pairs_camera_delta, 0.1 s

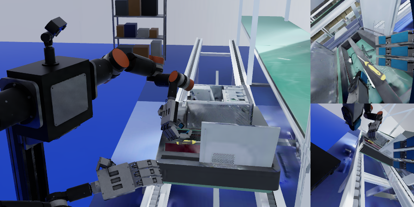R -107 266 1345, 2 31 95, -96 -26 11, 123, tips -101 -39 148, -152 -185 136, -123 -203 134, -94 -219 132. L 147 141 1829, 85 39 35, 4 62 -78, 42, tips -101 63 137, -102 119 137, -75 134 135, -45 143 128. Base. Head 26 43. Camera 935, 0 -94 -34

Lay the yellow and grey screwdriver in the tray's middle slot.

R: position x=+0 y=+0 z=+0 rotation rx=+0.1 ry=-0.1 rz=+0.0 grip=+2 thumb thumb_x=+0 thumb_y=-1 thumb_z=+0 index index_x=+1 index_y=+1 index_z=+0 ring ring_x=+0 ring_y=+1 ring_z=+0 | L: position x=-1 y=+3 z=+0 rotation rx=-0.5 ry=-0.9 rz=+0.1 grip=+1 thumb thumb_x=+0 thumb_y=+0 thumb_z=+0 index index_x=+0 index_y=-1 index_z=+0 middle middle_x=+0 middle_y=+0 middle_z=+0 ring ring_x=+0 ring_y=-1 ring_z=+0 | base forward=+0 left=+0 turn_left=+0.0 | head pan=-0.1 tilt=-0.1
